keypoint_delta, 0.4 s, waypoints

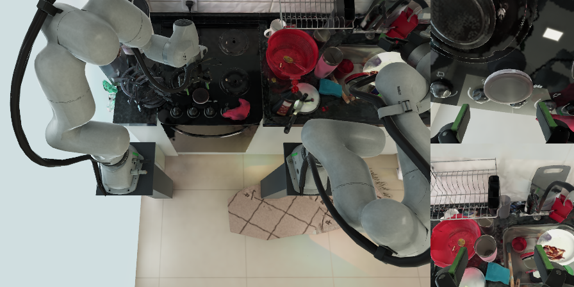R 622 788 600, 0 55 84, 100 1 0, 90. L -71 1156 574, 11 93 -35, 95 0 31, 91. Camera 1227, 1 96 27, 100 -1 0

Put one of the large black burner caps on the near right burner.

L504502505500502505500503505
